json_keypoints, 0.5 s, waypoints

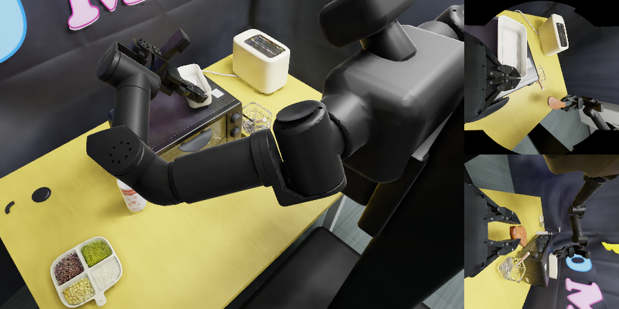R 192 -140 181, 39 89 -22, 92 -40 -1, 41. L 456 85 247, -25 -65 -72, -92 38 -2, 4. Camera -193 561 927, 48 -44 -76, -68 -74 0
{"right": {"points": [145.0, -247.2, 207.8, 164.0, -127.7, 181.7, 219.5, -152.0, 181.3]}, "left": {"points": [486.7, 162.0, 333.9, 445.5, 89.0, 247.2, 467.3, 80.1, 247.6]}}

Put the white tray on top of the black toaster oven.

{"right": {"points": [144.9, -247.2, 207.8, 182.6, -135.8, 181.5, 200.9, -143.9, 181.3]}, "left": {"points": [486.8, 161.0, 324.0, 427.3, 95.3, 237.1, 486.0, 71.6, 238.0]}}
